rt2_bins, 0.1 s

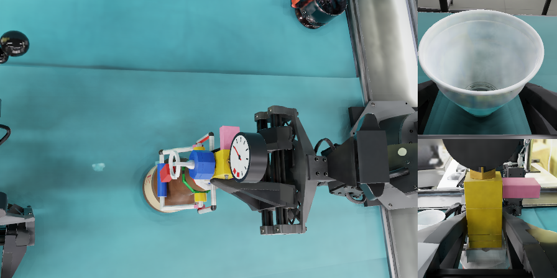R -42 -19 212, 7 99 10, 100 -7 -1, 26. L -158 250 30, -95 3 -32, 2 100 2, 67. Camera -114 199 696, 19 -38 -90, -9 -92 37

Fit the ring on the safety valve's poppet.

0 128 128 128 128 128 128 255 128 128 128 128 128 128 0
